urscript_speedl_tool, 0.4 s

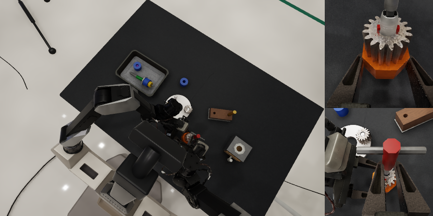R 134 699 27, 36 54 76, 85 13 -50, 15. L 112 800 36, 70 44 -56, -57 -12 -81, 50. Camera 855, 0 98 22, 100 0 0

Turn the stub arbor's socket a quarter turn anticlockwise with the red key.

speedl(in_tool([0.007, 0.011, 0.005, 0.69, 0.01, -0.30]), a=5) # right
rq_move(255) # right
speedl(in_tool([0.001, -0.006, 0.001, -0.11, -0.02, 0.04]), a=5) # left
rq_move(231) # left
